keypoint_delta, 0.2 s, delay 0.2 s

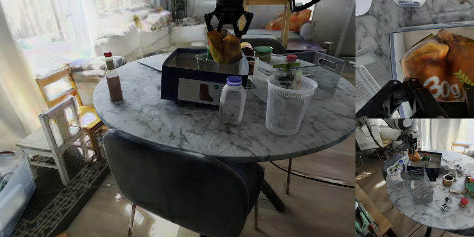R 145 165 707, 2 100 -2, -95 2 32, 46. Camera 358, -2 51 86, 100 3 0

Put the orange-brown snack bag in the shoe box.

R485569507459500516534498491
